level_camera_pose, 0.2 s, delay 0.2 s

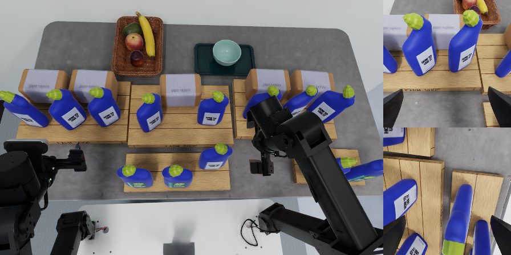R 204 672 223, -9 97 24, 6 24 -97, 87. L -300 639 194, -2 62 78, 100 1 2, 87. Camera 932, 5 93 37, 100 -6 0
R551668306491597524506524403087 L425660298498562578600501502087

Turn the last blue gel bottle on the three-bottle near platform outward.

R531668305486598516504517401088 L425660298498562578600501502088
